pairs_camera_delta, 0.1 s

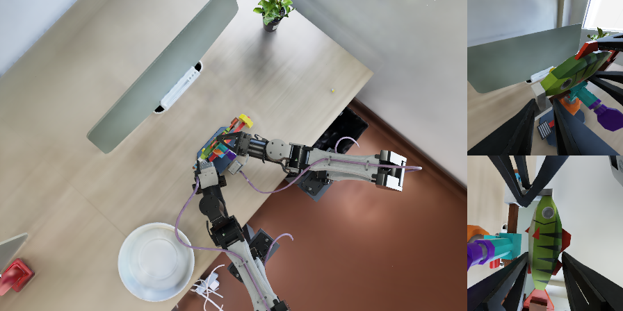R -35 -50 882, -96 -26 13, -11 -8 -99, 47. L -97 22 907, -29 -87 41, 96 -28 8, 25. Camera 1176, 0 -10 -100

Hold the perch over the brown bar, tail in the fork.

R: position x=+0 y=+0 z=+0 grip=-44 | L: position x=+5 y=-6 z=+1 rotation rx=+0.3 ry=+0.5 rz=+1.5 grip=+1
